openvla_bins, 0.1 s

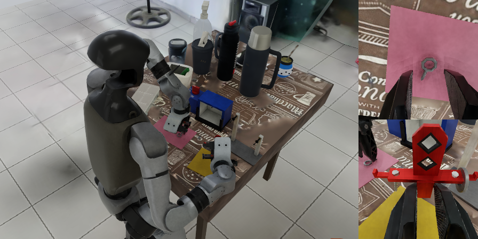R 123 93 1008, -1 -46 89, 100 0 2, 14. L 0 45 1137, -1 71 71, -91 -31 29, 31. Camera 864, 0 -70 -71

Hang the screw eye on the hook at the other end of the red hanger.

128 128 128 128 128 128 0 128 129 129 128 128 128 95
